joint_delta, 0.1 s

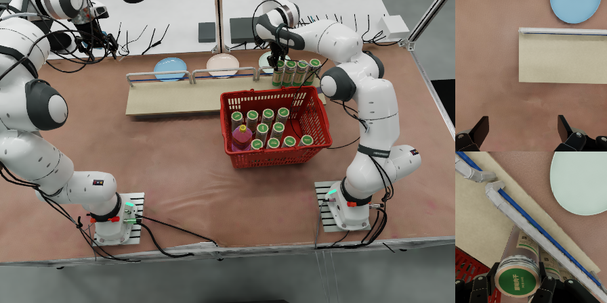R joints 18 46 8 -60 -13 90 -18, 646 -292 194, -20 -22 -96, 70 -72 2, 54. L joints -2 3 0 -96 0 93 -4, 549 496 398, -9 0 -100, 1 -100 0, 89. Camera -293 11 1165, 44 -1 -90, -6 -100 -2

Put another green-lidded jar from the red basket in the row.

R500508507516514491493459 L500500500500500500500501
